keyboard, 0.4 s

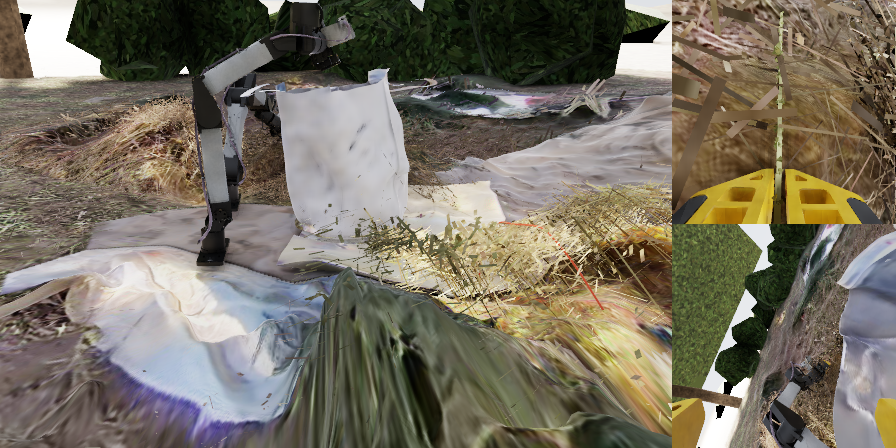R -29 66 1929, 26 1 96, 41 90 -12, 86. L -169 465 2727, 69 59 42, 70 -42 -57, 4. Camera 628, 0 29 96, 100 -1 0

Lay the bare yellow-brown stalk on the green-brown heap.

L> f10 x4
